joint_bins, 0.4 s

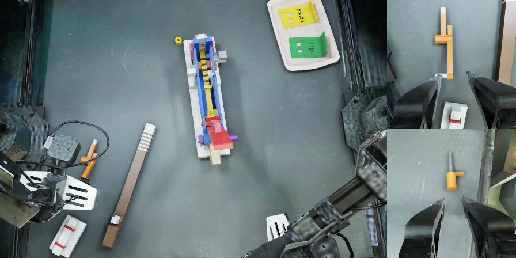R joints 37 33 -4 18 99 -155, -262 -227 51, 13 -66 -74, -99 -17 -2, 19. L joints -44 -10 43 18 68 -126, -112 268 82, 32 -7 -94, -28 -96 -2, 31. Camera -199 8 874, 24 0 -97, -4 -100 -1

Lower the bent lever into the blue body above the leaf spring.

126 125 137 131 119 120 78 127 126 136 132 120 128 129
